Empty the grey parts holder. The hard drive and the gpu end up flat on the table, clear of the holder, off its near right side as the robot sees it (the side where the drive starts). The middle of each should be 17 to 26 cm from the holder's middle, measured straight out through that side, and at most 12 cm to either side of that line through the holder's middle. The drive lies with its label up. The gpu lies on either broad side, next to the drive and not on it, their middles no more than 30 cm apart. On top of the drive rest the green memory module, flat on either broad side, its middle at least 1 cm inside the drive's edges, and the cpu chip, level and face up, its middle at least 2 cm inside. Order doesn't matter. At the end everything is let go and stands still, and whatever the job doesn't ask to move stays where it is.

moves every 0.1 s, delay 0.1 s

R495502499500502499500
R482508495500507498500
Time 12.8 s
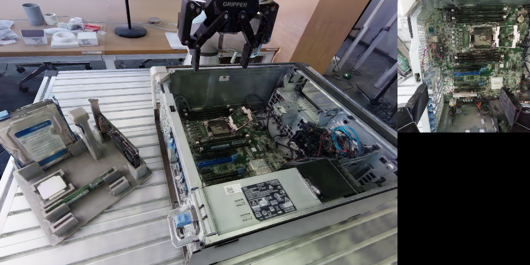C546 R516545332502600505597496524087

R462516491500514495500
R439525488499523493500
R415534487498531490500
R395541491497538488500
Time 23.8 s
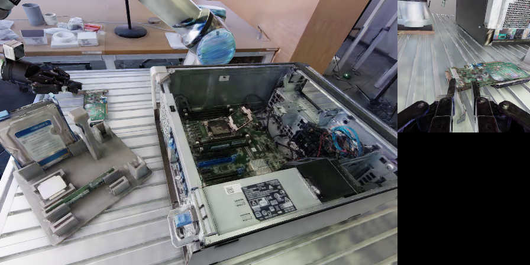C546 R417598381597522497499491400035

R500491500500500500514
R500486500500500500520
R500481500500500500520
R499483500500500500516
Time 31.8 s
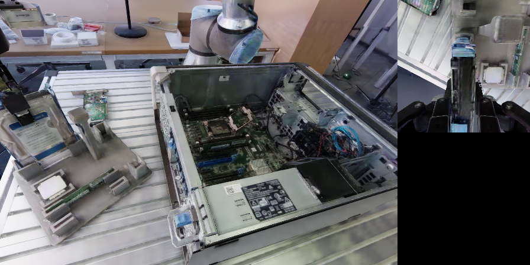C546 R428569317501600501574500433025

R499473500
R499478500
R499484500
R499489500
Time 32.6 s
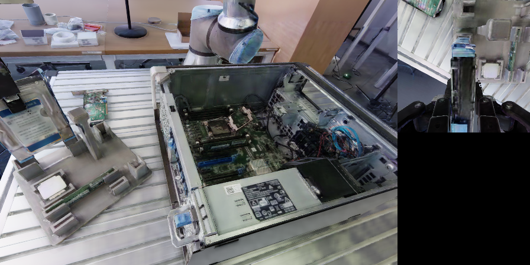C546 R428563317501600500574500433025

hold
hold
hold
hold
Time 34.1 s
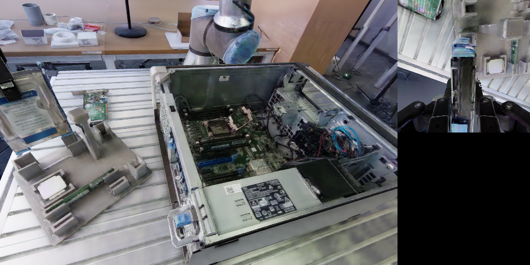C546 R423563325508599488565485426025

R487503519491508493490
R488503519492508494490
R488502519491508493490
R488502519492508494490
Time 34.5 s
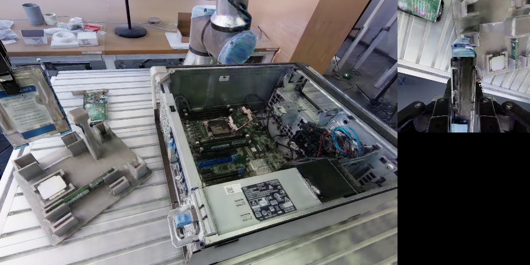C546 R420564329512597480559477423025

R487502519491508493490
R488503519492508494490
R488504519491508493490
R489505519491508493490
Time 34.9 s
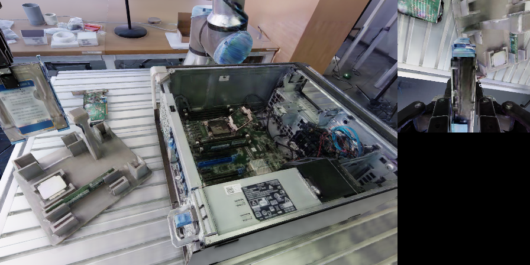C546 R416564334516595472552468421025

R489506520490508493490
R490505518491507494490
R491507518490507493490
R492509517489507493490
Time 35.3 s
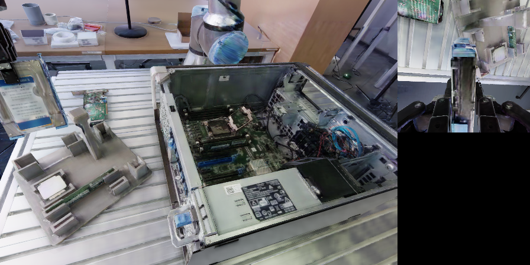C546 R414566338519591464545459421025

R492510518489507493490
R494510515490506494490
R495512515489506494490
R495514515488505494490
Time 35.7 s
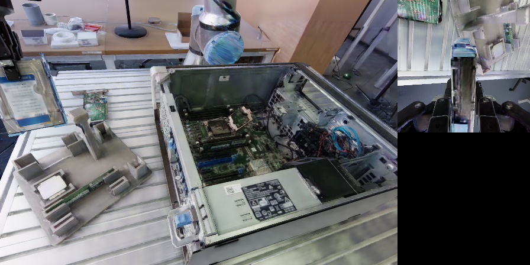C546 R412567342521587455539450423025

R496516515487505493490
R496516514488505494490
R497517513488505494490
R498518513487504494490
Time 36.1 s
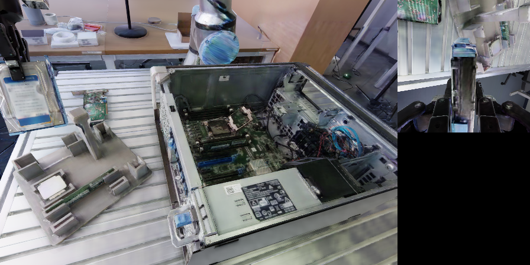C546 R411571346523580445533441427025

R499519513486504494490
R499519512486504494490
R500520512486504494490
R500520512486504494490
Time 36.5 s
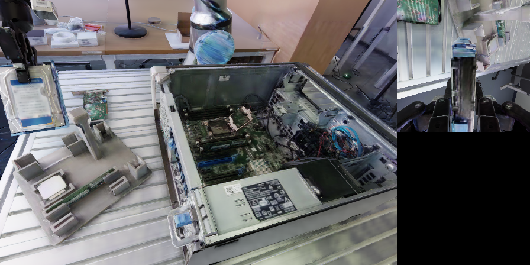C546 R410575349524573436528431433025

R500521512486504494490
R500520512486504494490
R500520512486504494490
R500520512486504493490
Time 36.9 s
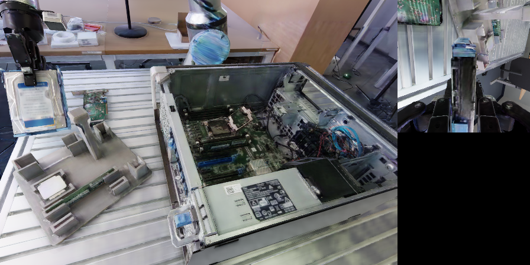C546 R410579352525564427523423441025

R500521513486504493490
R500520512486504493490
R499521512486503494490
R499521511486503494490
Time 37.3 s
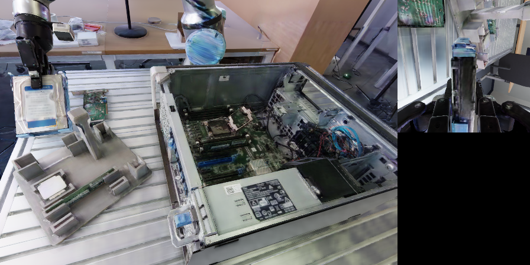C546 R410584355526553419517415449025

R499521511485503494490
R500521510486503494490
R500518507489502496490
R500514505493501497490
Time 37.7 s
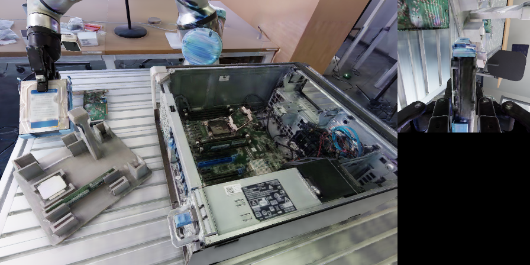C546 R409588357526542413512409459025

R500511503496501498490
R500508501
R500506500499500499540
R500504500500500500540
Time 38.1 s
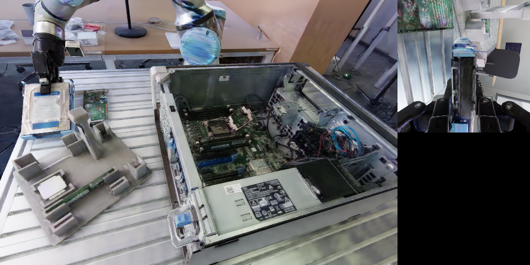C546 R409591358526539412511408462025

R500503500500500500540
R500502500500500500540
R501506498508500502540
R502509497515500504540
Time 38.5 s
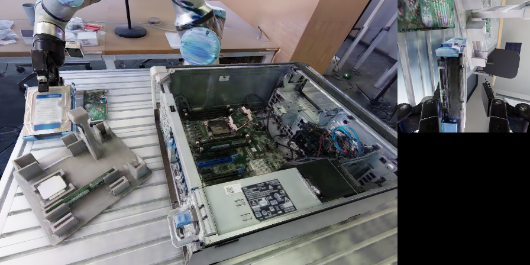C546 R409591358526540412512408462061

R503511496522500506526
R502512496527500508522
R501512499529500509516
R499512502530500509500
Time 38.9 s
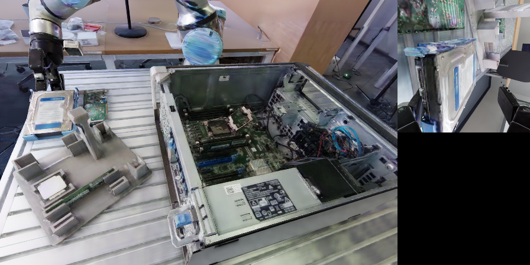C546 R409594357524557421516418446087

R498510508524501508500
R496507512519501506500
R495503515513501504500
R495500517508500503500
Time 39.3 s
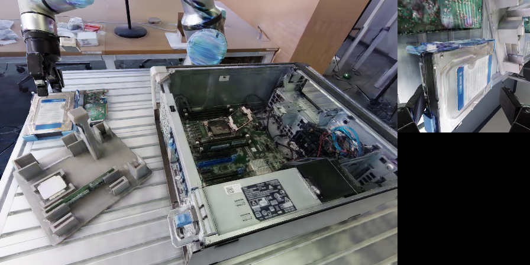C546 R409597359520572434520431431087

R496499513505500502500
R497494511507500502487
R497489509510500503487
R498484507514500504473
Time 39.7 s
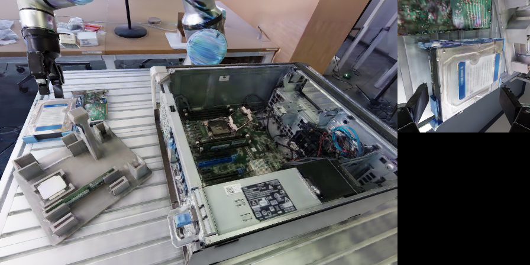C546 R408596363518576438521435427087

R499481505516500505473
R499479504518500506471
R499477504519500506473
R499477504519500507471
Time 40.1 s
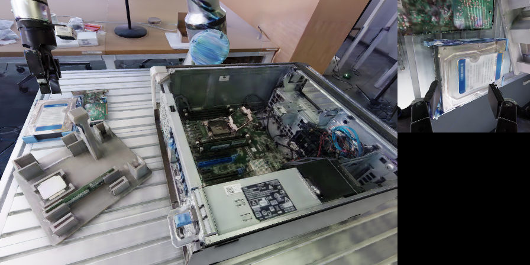C546 R408592364516584449523446419059

R499476503520500507474
R499481502515500505484
R499486501510500504487
R500492501506500502500
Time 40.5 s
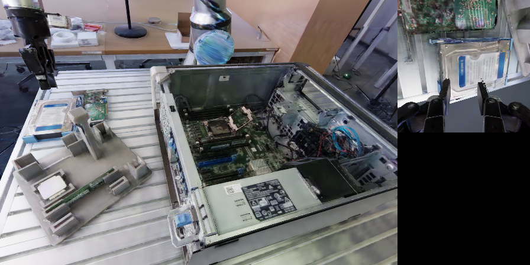C546 R407587365511592462526460412033

R500495500503500501500
R500497500
hold
hold
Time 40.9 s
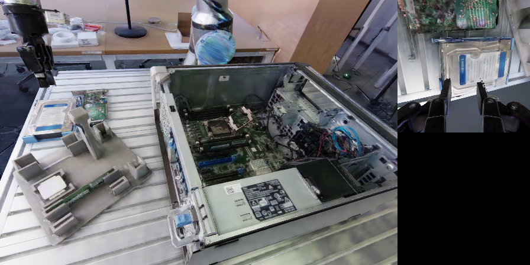C546 R407586365511593464526463411034

hold
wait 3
R502501496501499500500
R507503483503496500500
R514505463506491500500
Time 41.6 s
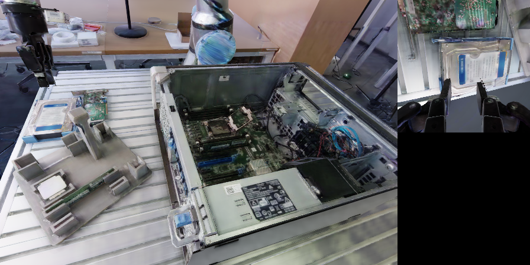C546 R407586364511593465527463411034

R524508440510486501500
R537511418513480503500
R550513399515476505500
R564514385517473507500
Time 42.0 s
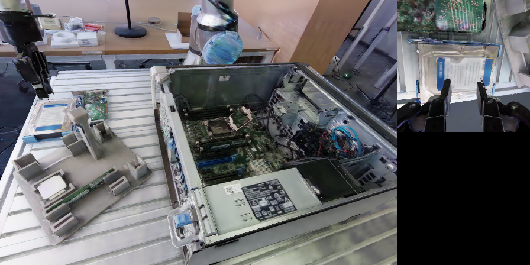C546 R414588349513596474538471412034

R553511408513479506500
R563511404513478508500
R572510404512478510500
R582510401512477511500
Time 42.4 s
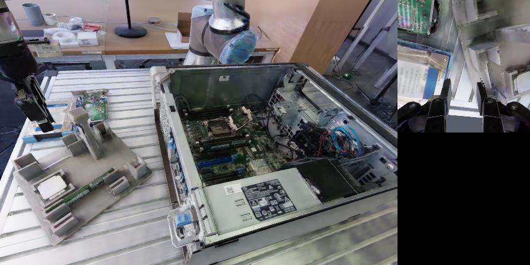C546 R428590325511599488556484419034

R567508423509482509500
R568507429508484509500
R561506441506486508500
R551505453504489507500
